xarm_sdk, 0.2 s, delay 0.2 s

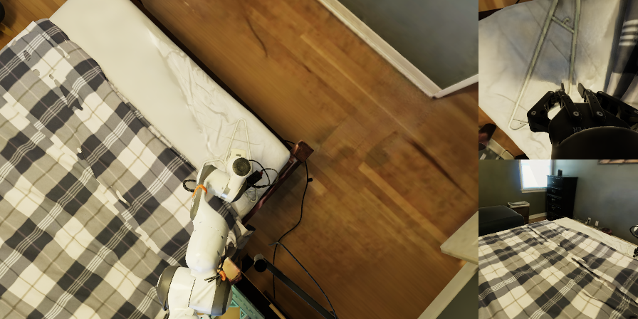R 370 -587 31, 8 12 -99, 14 98 13, 40. Camera 315 -581 1445, 5 -5 -100, -70 -71 0
arm.set_servo_cartesian([370.4, -586.7, 31.0, 172.7, 3.4, 171.3])
arm.set_gripper_position(382)

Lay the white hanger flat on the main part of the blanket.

arm.set_servo_cartesian([369.8, -584.7, 28.9, 172.5, 3.1, 171.4])
arm.set_gripper_position(385)
